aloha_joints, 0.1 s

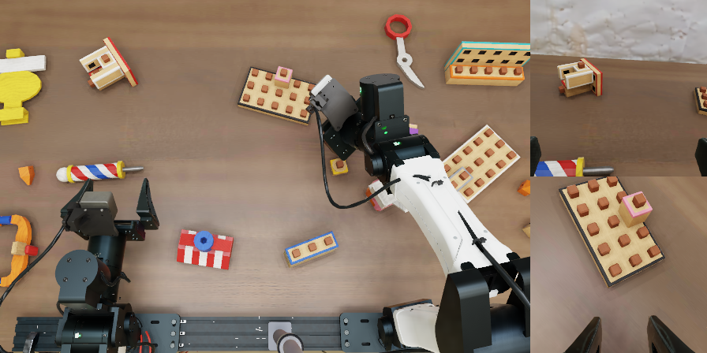R joints 12 87 54 -16 -13 -32, 384 -130 131, 58 35 -74, 68 -70 21, 31. L joints 0 2 0 -6 1 -3, 243 243 158, 99 -2 -14, -2 -100 5, 96. Camera 32 -2 896, 29 -1 -96, 0 -100 1
[-0.004, 0.034, -0.001, -0.104, 0.018, -0.054, 1.00, 0.201, 1.516, 0.938, -0.276, -0.234, -0.562, 0.32]

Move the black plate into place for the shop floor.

[-0.004, 0.034, -0.001, -0.104, 0.018, -0.054, 1.00, 0.248, 1.728, 1.218, -0.549, -0.261, -0.703, 0.32]
